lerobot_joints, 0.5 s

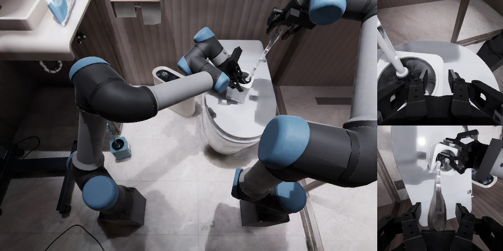R joints -197 -93 76 -86 -76 -183, 540 -308 794, 27 17 -95, 18 96 22, 55. L joints -227 -60 81 -133 -132 55, 478 -214 567, -30 -66 -69, -93 37 5, 34. Camera -160 20 1291, 50 1 -86, 1 -100 0
{"right_j1.pos": -196.7, "right_j2.pos": -92.7, "right_j3.pos": 76.4, "right_j4.pos": -86.0, "right_j5.pos": -76.0, "right_j6.pos": -182.9, "right_grip.pos": 65, "left_j1.pos": -227.4, "left_j2.pos": -60.0, "left_j3.pos": 81.1, "left_j4.pos": -132.8, "left_j5.pos": -132.1, "left_j6.pos": 55.0, "left_grip.pos": 40}

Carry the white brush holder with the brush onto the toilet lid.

{"right_j1.pos": -199.2, "right_j2.pos": -90.4, "right_j3.pos": 59.9, "right_j4.pos": -71.2, "right_j5.pos": -75.5, "right_j6.pos": -185.4, "right_grip.pos": 71, "left_j1.pos": -223.7, "left_j2.pos": -63.8, "left_j3.pos": 77.2, "left_j4.pos": -121.6, "left_j5.pos": -133.0, "left_j6.pos": 59.8, "left_grip.pos": 40}
